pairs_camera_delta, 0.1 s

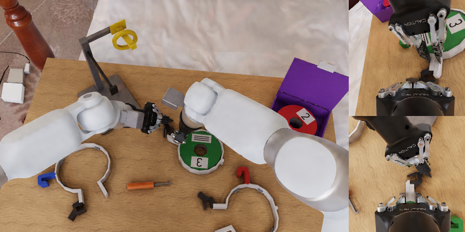R 8 69 1047, -21 35 91, 46 -79 41, 20. L -10 14 1081, 65 8 76, -17 98 4, 0. Camera 1076, 0 -48 -88

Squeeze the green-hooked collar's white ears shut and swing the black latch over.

R: position x=+0 y=+2 z=+0 grip=-20 | L: position x=-18 y=+4 z=+3 rotation rx=-0.4 ry=-0.3 rz=+0.0
